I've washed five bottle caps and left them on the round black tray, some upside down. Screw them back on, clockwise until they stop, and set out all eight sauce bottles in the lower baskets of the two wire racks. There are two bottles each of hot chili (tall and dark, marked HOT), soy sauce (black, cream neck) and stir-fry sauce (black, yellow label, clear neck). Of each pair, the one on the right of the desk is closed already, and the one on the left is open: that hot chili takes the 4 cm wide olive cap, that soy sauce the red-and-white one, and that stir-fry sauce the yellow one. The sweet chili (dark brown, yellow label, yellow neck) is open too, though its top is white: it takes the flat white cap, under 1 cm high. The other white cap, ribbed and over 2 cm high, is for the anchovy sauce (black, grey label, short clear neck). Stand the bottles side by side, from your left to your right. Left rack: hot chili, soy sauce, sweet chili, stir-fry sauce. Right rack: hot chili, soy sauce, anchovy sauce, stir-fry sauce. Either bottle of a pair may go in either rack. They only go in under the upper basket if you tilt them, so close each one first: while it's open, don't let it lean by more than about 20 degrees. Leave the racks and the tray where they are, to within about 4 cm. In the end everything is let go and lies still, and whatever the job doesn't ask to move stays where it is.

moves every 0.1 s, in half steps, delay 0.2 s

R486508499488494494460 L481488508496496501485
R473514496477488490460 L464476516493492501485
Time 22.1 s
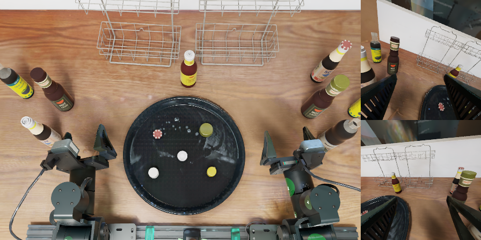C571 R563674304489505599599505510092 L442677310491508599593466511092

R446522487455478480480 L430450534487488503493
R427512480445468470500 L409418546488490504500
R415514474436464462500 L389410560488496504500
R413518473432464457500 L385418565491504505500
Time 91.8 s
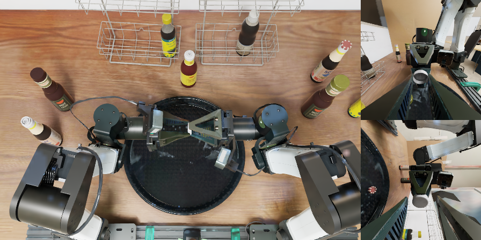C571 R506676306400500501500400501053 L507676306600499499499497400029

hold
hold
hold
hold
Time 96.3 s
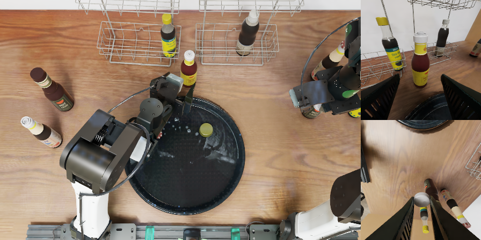C571 R585673321501600502479498598030 L503701355545517588589497455081

L507504515
L514508530
L521512542
L525512547
L523508541502500499485
L518504535502500499485
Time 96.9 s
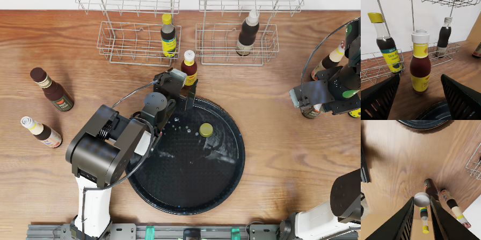C571 R585673321501600502479498598030 L506703361545517587589497455081

L513504526500500500492
L511504520
L506502511
L502502506
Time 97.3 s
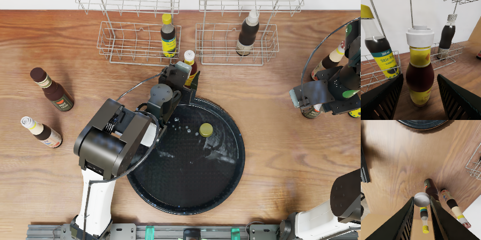C571 R585673321501600502479498598030 L509704366545517588589497455066

hold
hold
hold
hold
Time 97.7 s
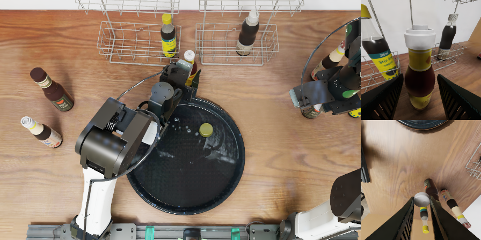C571 R585673321501600502479498598030 L509704367545517588589497455066

L500500500500500500460
L500498500500500500460
L502498499502500499460
L502498499502500499460
L500476500500500500460
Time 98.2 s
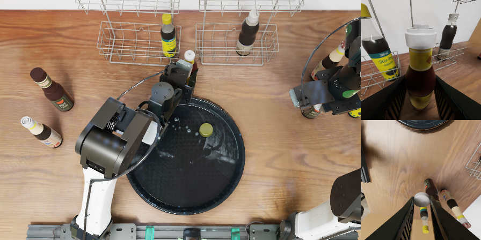C571 R585673321501600502479498598030 L509704367545517588589497455048

L500454500
L499418498
L499386496506500498490
L502376499513500494490
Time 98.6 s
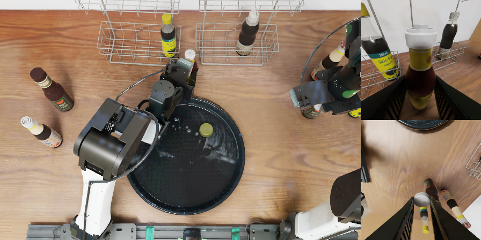C571 R585673321501600502479498598030 L509704367544523587589497455048

L503366503521500491490
L502376506522500490490
L502392506522500490490
L503402507522500490490
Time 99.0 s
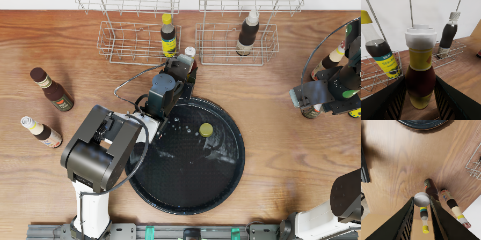C571 R585673321501600502479498598030 L509699366544527586589497455048

L505408506521500491490
L505408506521500491490
L503406507521500491490
L503412507521500491490
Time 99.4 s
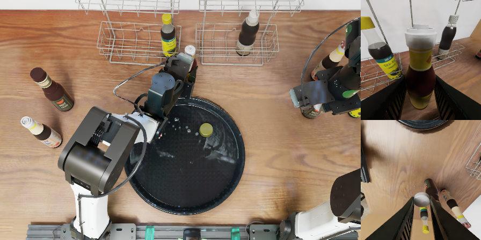C571 R585673321501600502479498598030 L509697366544526586589497455048

L502432506516500492490
L504460505510500497490
L503486503
hold
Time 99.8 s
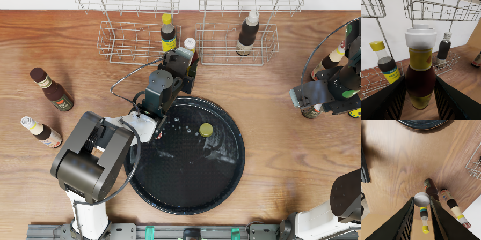C571 R585673321501600502479498598030 L509687366545518588589497455048

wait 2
L525504503502506499490
L548510502502512499490
L594512496502524496490
L635526483502536496490
